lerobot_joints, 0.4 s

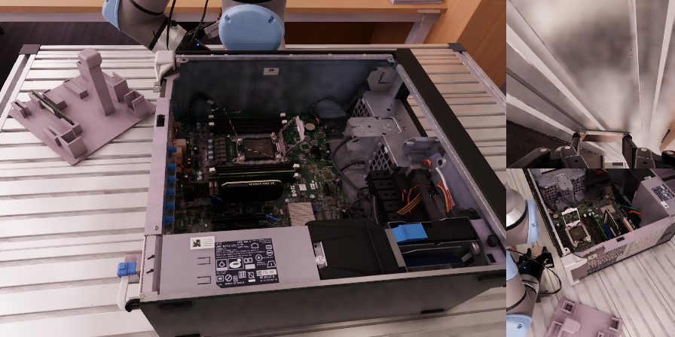R joints -13 -85 154 -101 -85 -177, 152 -37 -9, 28 82 -50, -95 32 0, 51. Camera 738 -127 483, -60 13 -79, 12 99 7
{"j1.pos": -12.8, "j2.pos": -85.2, "j3.pos": 153.9, "j4.pos": -100.8, "j5.pos": -85.4, "j6.pos": -177.1, "grip.pos": 58}

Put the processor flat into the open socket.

{"j1.pos": -13.0, "j2.pos": -85.4, "j3.pos": 153.5, "j4.pos": -100.3, "j5.pos": -85.4, "j6.pos": -177.3, "grip.pos": 12}
